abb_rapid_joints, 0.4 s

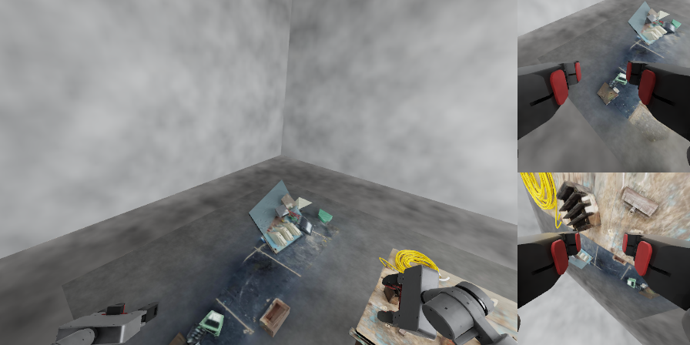R joints 122 -75 64 85 6 -77 -41, 705 -509 56, 59 -11 -80, -72 38 -58, 106. L joints -82 -95 102 -102 20 50 -19, 702 437 -8, 74 4 -67, 2 -100 -3, 106. Torso joints 542. Base. Camera 121 1 824, 92 -2 -40, 0 -100 3
T_ROB_R: MoveAbsJ [121.9,-74.7,63.5,85.1,5.9,-77.2,-41.4], vmax, fine, tool0;
T_ROB_R: g_MoveTo 105.6;
T_ROB_L: MoveAbsJ [-82.3,-94.6,102.5,-102.0,20.3,49.6,-19.3], vmax, fine, tool0;
T_ROB_L: g_MoveTo 106.0;
Set_torso [542.5];
Set_base [0.0,0.0,0.0];

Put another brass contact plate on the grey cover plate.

T_ROB_R: MoveAbsJ [121.6,-80.8,61.5,85.1,-5.4,-84.6,-27.7], vmax, fine, tool0;
T_ROB_R: g_MoveTo 105.9;
